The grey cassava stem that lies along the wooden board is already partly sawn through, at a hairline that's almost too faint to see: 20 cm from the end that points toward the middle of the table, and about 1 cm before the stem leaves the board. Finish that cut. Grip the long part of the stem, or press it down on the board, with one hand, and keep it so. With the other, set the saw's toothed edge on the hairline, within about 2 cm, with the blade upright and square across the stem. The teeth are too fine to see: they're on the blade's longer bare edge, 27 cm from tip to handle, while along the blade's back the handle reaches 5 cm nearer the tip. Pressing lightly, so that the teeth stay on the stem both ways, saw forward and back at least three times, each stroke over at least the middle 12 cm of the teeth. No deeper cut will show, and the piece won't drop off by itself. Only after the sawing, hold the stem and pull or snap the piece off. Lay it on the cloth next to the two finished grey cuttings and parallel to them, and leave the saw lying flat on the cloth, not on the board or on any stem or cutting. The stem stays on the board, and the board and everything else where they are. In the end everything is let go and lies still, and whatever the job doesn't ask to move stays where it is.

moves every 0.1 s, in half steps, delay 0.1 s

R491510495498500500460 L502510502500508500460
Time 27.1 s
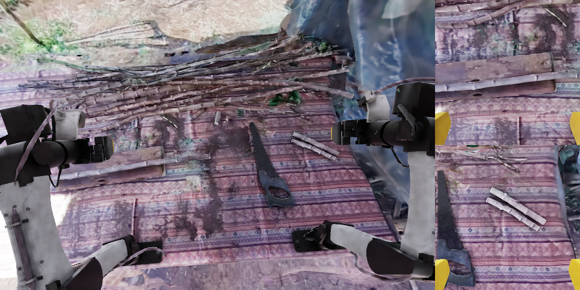C566 R601650324496588548600502506094 L417649312498587550600499506094

R481520489494498499460 L501520504502514498460
R466536481492496499460 L505536507504528497478
R455542474490498499476 L507542507509540495500
R452546469490500499489 L511544506511550495500
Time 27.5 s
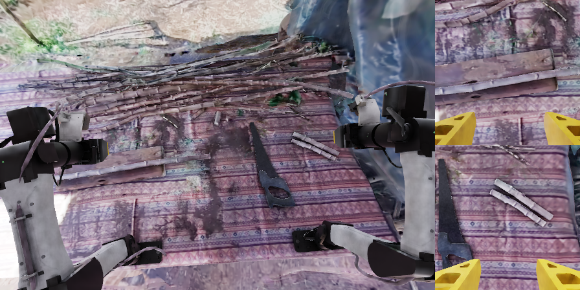C566 R596657321494591541599502511032 L416656313503587548600497498051

R451546471490502499500 L515542508513556496500
R453548472490502499500 L517542510515558496500
R455548472490504499500 L519542513517560496500
R455548472490504497500 L519546513515560494500
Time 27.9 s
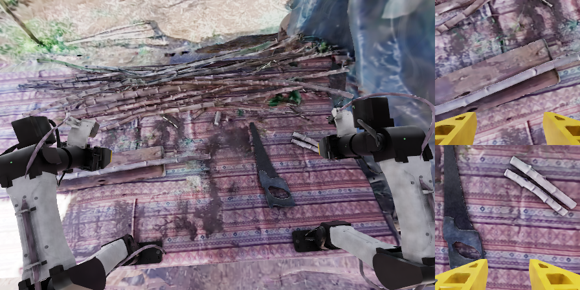C566 R588665317493594533599502514032 L417664313515586548597495477051

R453548474490504497500 L516548514515560494500
R453548474492504499500 L514552516515558492500
R455548474492504499500 L514550516515558492500
R455548472490504499500 L514548516517558492500
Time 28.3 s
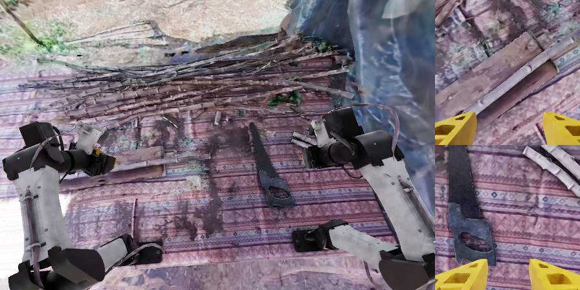C566 R578677311494597524598502518032 L418675315533584543586492449051

R453548474490504499500 L512548516517558494500
R453552476488504498500 L510548515519558492500
R451556475486504498500 L510550515519556492500
R451558473486504498500 L510550513519556492500
